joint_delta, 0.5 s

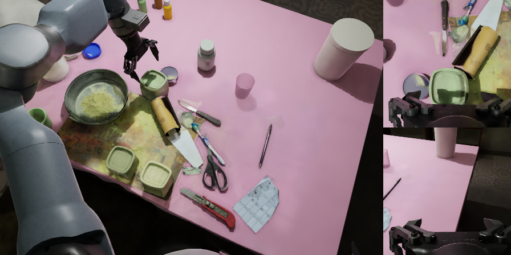R joints -117 70 70 137 25 -30 -30, 305 -327 176, 79 22 -58, 28 -96 2, 103. L joints 142 41 -82 -48 -37 -19 74, 550 436 134, -4 -28 -96, -99 14 0, 102. Camera 91 72 971, 36 17 -92, 41 -91 0

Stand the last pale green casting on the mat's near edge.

L526516499517504489481501
